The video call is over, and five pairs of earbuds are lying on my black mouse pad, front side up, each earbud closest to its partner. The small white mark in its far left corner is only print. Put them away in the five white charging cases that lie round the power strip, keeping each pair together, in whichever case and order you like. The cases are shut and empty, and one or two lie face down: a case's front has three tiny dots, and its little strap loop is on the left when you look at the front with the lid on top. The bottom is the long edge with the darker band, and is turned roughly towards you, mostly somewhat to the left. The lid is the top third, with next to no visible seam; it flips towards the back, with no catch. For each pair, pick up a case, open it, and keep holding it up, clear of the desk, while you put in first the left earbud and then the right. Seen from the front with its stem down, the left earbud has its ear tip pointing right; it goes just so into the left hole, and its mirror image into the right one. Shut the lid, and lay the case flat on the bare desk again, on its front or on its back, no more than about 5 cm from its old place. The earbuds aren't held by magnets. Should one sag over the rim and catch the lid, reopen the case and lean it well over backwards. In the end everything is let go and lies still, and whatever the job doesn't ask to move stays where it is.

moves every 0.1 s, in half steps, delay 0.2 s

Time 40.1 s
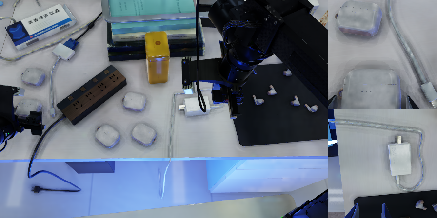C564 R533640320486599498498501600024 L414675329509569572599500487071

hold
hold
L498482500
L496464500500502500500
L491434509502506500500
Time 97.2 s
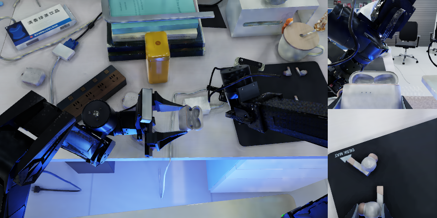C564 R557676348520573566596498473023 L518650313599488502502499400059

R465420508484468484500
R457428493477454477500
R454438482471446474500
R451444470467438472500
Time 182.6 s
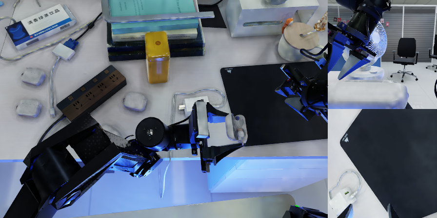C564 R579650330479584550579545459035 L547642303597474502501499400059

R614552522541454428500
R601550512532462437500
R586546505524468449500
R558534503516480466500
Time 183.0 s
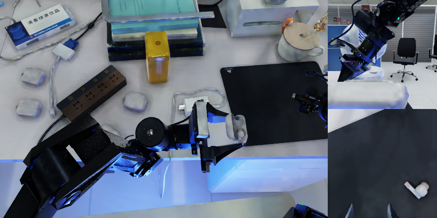C564 R600663331496577564598516488035 L547642303597474502501499400059

R536524504513486479500
R517508508509492489500
R507498507507496495500
R501492508
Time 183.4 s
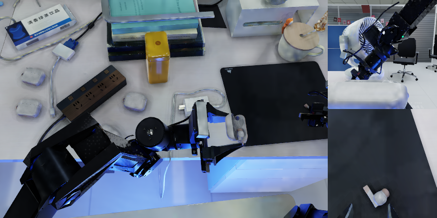C564 R608670330501573568600502497035 L547642303597474502501499400059

R499494506
R499494506
R499494506
R500496504
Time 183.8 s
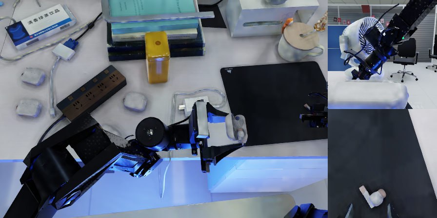C564 R608670330501573569600501497035 L547642303597474502501499400059

hold
hold
hold
R500514514500502500511
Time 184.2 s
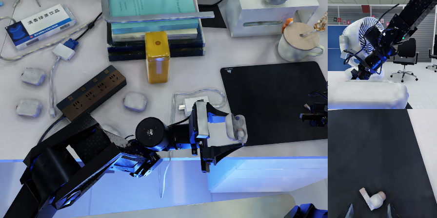C564 R608669331501572570600501498035 L547642303597474502501499400059

R501528528500506500511
R503538527498508500505
R508536519500506500500
R509522509
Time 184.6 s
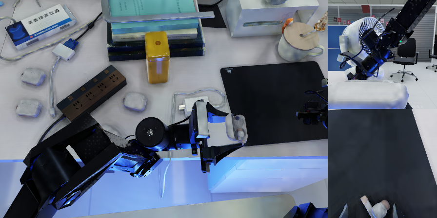C564 R607673335501572569600501497045 L547642303597474502501499400059

R506508503
R504502500
R504502499
R504502499
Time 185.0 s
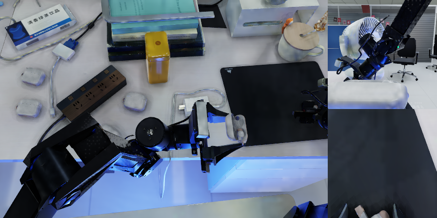C564 R608676336501571570600501497045 L547642303597474502501499400059

R504502499498504500482
R504502499498504500482
R502502498498502500491
R502502498498500500495
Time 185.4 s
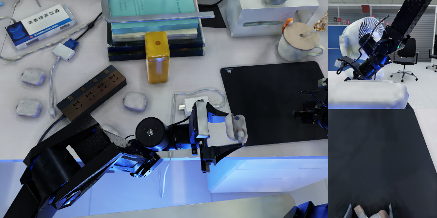C564 R608676336502572570600501496033 L547642303597474502501499400059

R500502498498500500495
R500502498500500500495
R500502498500500500505
hold
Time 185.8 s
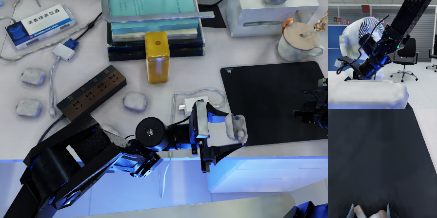C564 R608676336502572570600501496033 L547642303597474502501499400059

R496498500500514500500
R494496499500528500500
R490496499500544500500
R490496499502552502500
R492500499502550502500
R496502500502546502500
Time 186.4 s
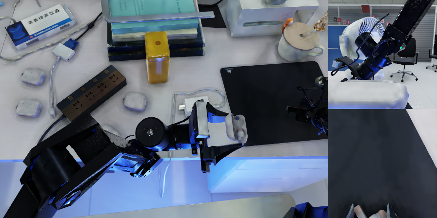C564 R606676336518573566597499474033 L547642303597474502501499400059

R498502498502528502500
R502502498502514502500
hold
hold
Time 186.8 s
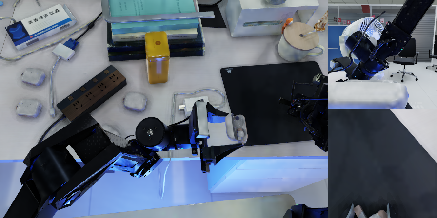C564 R605676336530572562590500456033 L547642303597474502501499400059

R502502498500502498514
R502502498500502498513
R500500498500500500508
hold
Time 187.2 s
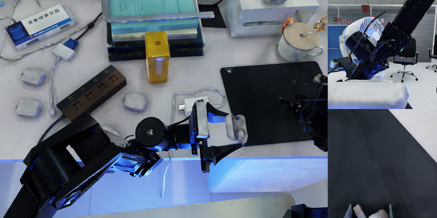C564 R606676336531572562589500455044 L547642303597474502501499400059

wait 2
R498490500
R498478500
R500470502
R501468506
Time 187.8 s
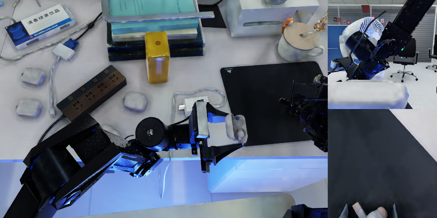C564 R605675335531573561590500455045 L547642303597474502501499400059

R502476502502486498491
R502480498502474498491
R499486496502454498494
R495492491500442498500
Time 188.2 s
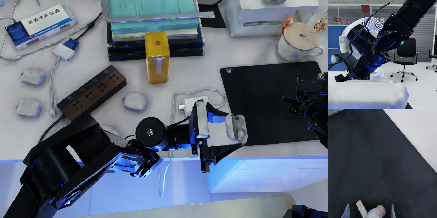C564 R606671334527572564592501461037 L547642303597474502501499400059

R493496489500436498500
R493496491502432498500
R493502495504440499500
R491506495504450499500
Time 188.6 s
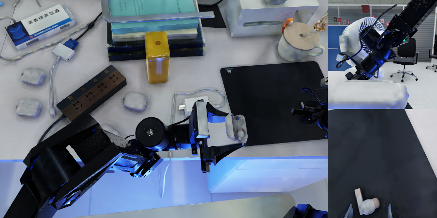C564 R606671332503573568600502495036 L547642303597474502501499400059

R492502499504470499500
R494494503504486499500
R497492506504494499500
R497492506
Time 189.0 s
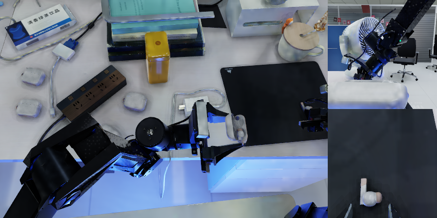C564 R606673330489573568599502514036 L547642303597474502501499400059

R497492506
R497492506
R498494504
R500496504
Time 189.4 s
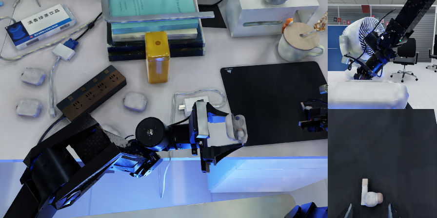C564 R606672330488572568599502515036 L547642303597474502501499400059

R500496502
hold
hold
hold
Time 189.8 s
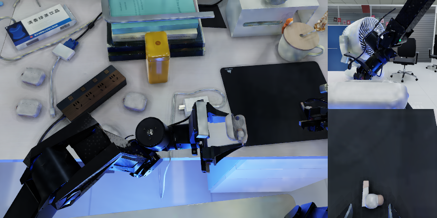C564 R605672331488572569599501516036 L547642303597474502501499400059

hold
R501510506
R501520510
R501526510
R501524506
R502516502
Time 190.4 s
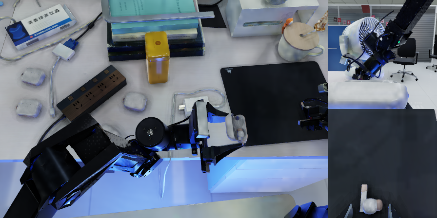C564 R605674332488571569599501517036 L547642303597474502501499400059

R502510498
R502508496
R500508496
R500508496
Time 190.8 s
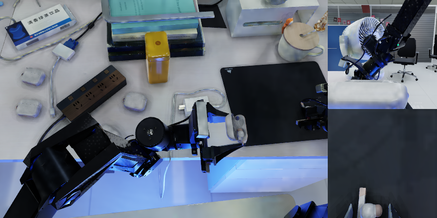C564 R605675333487571570599501517036 L547642303597474502501499400059

R500508496496502501482
R502506496498502500482
R502504498498502500490
R502502498498502500494
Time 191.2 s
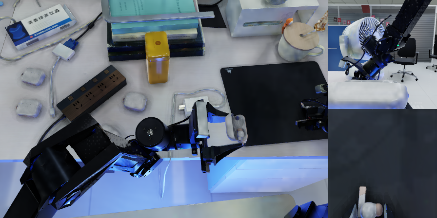C564 R605676333488571569599501517024 L547642303597474502501499400059

R502502498498500500494
R502502498498500500494
R500502498498500500504
hold
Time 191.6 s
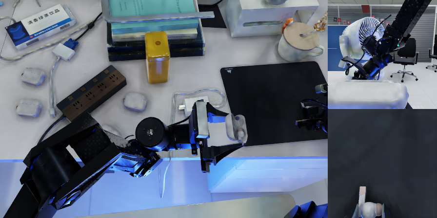C564 R605676333488571569599501516024 L547642303597474502501499400059

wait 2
R485478506498502504500
R468454514495504505500
R437424524491510523500
R418408530485518536500
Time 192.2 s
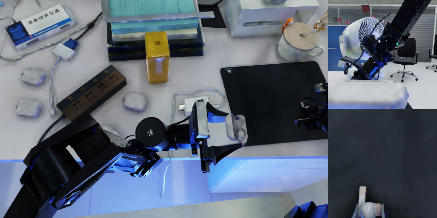C564 R603673333488574567599502515024 L547642303597474502501499400059

R401410518474528549500
R395418505465536556500
R393426489459542557500
R396430481455546557500
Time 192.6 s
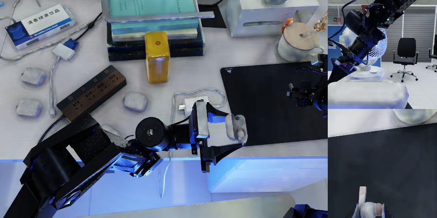C564 R586656338478578558596528500024 L547642303597474502501499400059

R401434470449550552500
R404440462446552548500
R409448453443552541500
R414450447439554537500
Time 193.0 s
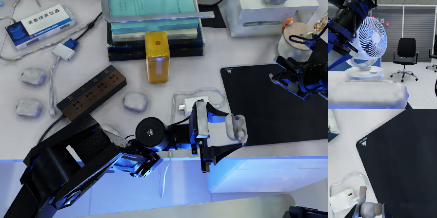C564 R567643334467585541578549462024 L547642303597474502501499400059

R423454438438556529500
R428458433437556522500
R437464426436556514500
R443470424434556510500
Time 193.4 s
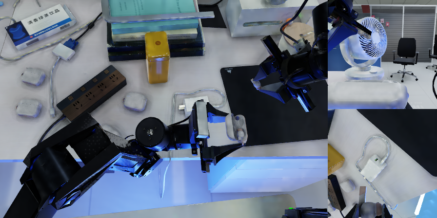C564 R551633324462590520551539423024 L547642303597474502501499400059

R457480426439552503500
R466490431446546497500
R481502445462532495500
R491512459474520495500
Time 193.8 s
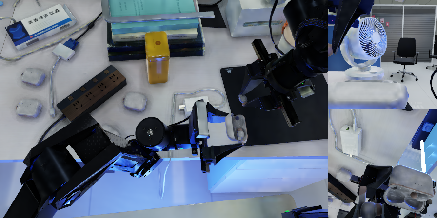C564 R543629311463593497524506403024 L547642303597474502501499400059

R497510477486510498500
R497500490494504501500
R496496498
R496496498
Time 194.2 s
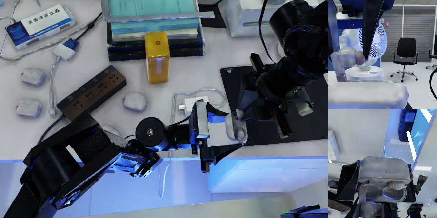C564 R542631306465593489516494401024 L547642303597474502501499400059

R496496498
R496496498
R496496500
R496498500
hold
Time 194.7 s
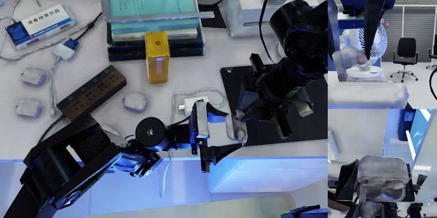C564 R542631306465593489516494401024 L547642303597474502501499400059

hold
hold
R500504498
R502508496
R502512498
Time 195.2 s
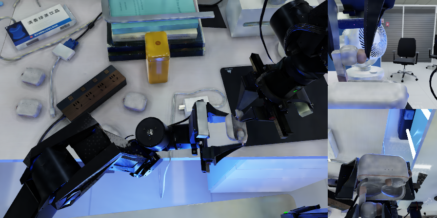C564 R541631306464593489515494401024 L547642303597474502501499400059

R502512500
R502512502
R504510500
R499508506
